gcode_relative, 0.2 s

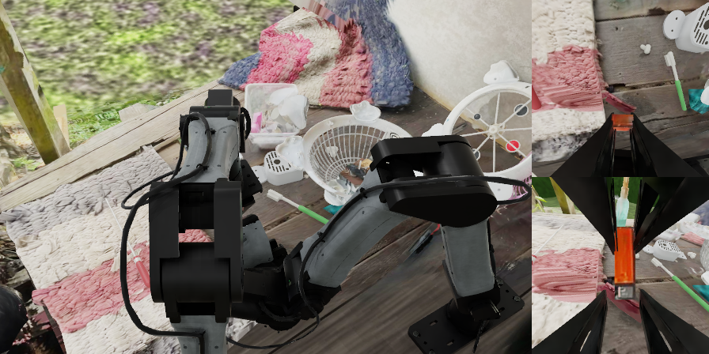R 281 25 56, 90 -16 -40, -10 -98 16, 44. L 332 24 102, 11 -11 -99, -7 -99 10, 21. Camera -227 280 896, 57 -33 -75, -51 -86 -1

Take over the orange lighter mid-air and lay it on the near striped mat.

T1 G91 G1 X-6.7 Y1.1 Z2.9 A0.0 B0.1 C0.3 S44.4
T2 G91 G1 X1.1 Y-0.6 Z-0.1 A0.0 B0.0 C0.0 S0.0
